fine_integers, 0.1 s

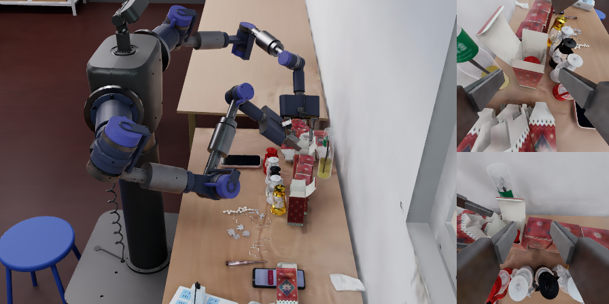R 526 105 201, 76 9 -64, 10 -99 -2, 46. L 544 217 158, 8 -72 -68, -98 -18 8, 75. Camera 448 -1558 1290, -9 82 -56, 99 11 0
52632,10512,20089,-27890,-1351,-13087,4564,54448,21731,15782,19127,-15478,7537,7530

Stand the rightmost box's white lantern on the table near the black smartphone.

52348,7636,20517,-28575,-961,-11718,4594,54106,22028,17418,21344,-13981,7253,7536
